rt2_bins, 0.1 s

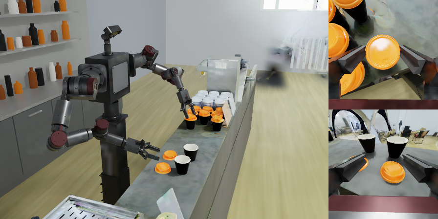R 409 -293 74, 90 29 -34, 31 -95 0, 81. L 431 287 89, 43 -16 -89, -35 -94 0, 74. Camera 939 -1679 884, -32 88 -34, 94 34 0

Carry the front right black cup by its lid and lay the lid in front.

0 128 128 128 128 128 128 1 128 128 128 128 128 128 48
